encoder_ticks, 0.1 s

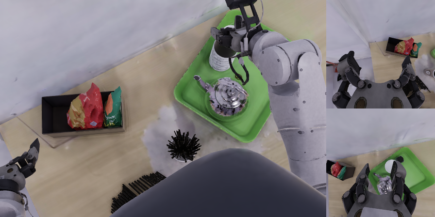R joints -82 -81 107 -116 -68 3 70, 471 -348 250, 75 3 -66, -15 -96 -22, 62. L joints 90 -83 -92 -127 78 -8 -64, 450 237 286, 79 -14 -60, -18 -98 -1, 121. Camera 183 -3 1096, 21 -12 -97, -50 -86 0
1115,1128,3269,728,1277,2078,2841,62,3072,1099,997,608,2930,1962,1322,121

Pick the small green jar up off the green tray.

1145,1146,3307,779,1307,2116,2858,61,3072,1099,997,608,2930,1962,1322,121
